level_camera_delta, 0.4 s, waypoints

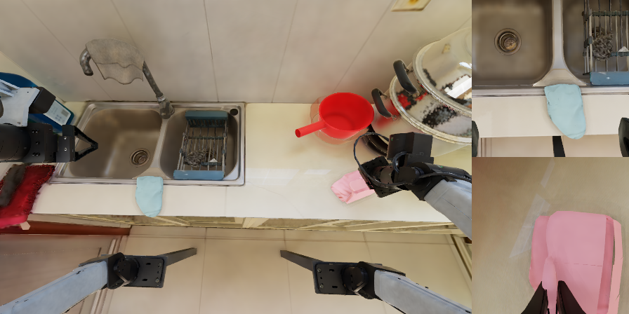R 423 536 180, 27 91 32, 40 20 -89, 9. L -367 317 180, 2 90 44, 100 -2 -1, 98. Camera 615, -1 90 43, 100 1 0

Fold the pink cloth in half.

R496521503498498503491 L500500500
